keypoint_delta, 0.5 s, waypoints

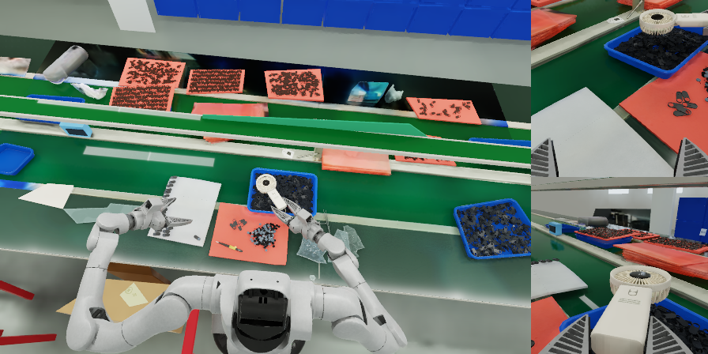R 92 1309 592, -64 29 71, 74 -1 67, 55. L -328 1264 538, 58 66 47, 63 -1 -77, 119. Camera 1424, 2 87 49, 100 -3 0

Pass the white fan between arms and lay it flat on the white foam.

R425503482484488452404489414 L545492532496494437566493479
